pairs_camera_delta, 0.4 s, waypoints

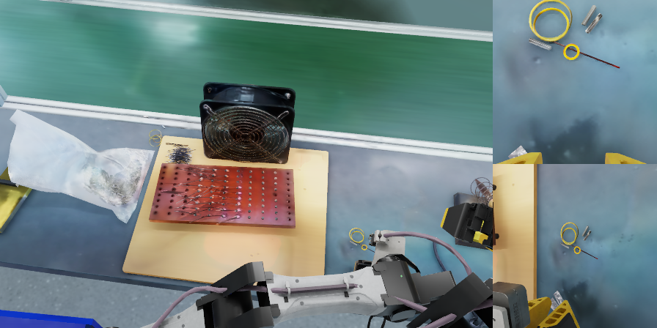R 391 117 811, -39 -2 92, 85 38 37, 94. L 258 217 934, 7 -7 99, 99 15 -6, 27. Camera 968, 0 -55 -84

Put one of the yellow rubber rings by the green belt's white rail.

R: position x=+0 y=+0 z=+0 | L: position x=+2 y=-19 z=+16 rotation rx=+3.3 ry=-0.2 rz=-2.5 grip=+1
